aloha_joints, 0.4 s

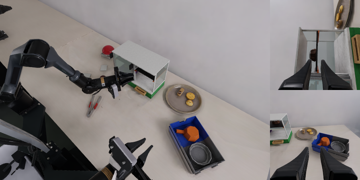R joints -12 6 -7 -8 22 8, 184 -329 227, 96 -11 -25, -12 -99 -1, 23. L joints -43 132 -61 -8 -65 92, 437 -44 138, 83 -56 0, 1 0 -100, 19. Camera 44 -403 698, 48 40 -78, 65 -76 0
[-0.745, 2.309, -1.059, -0.146, -1.142, 1.600, 0.19, -0.204, 0.102, -0.130, -0.131, 0.378, 0.133, 0.24]

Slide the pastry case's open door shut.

[-0.660, 2.127, -0.893, -0.063, -1.038, 1.563, 0.00, -0.204, 0.102, -0.130, -0.131, 0.378, 0.133, 0.24]
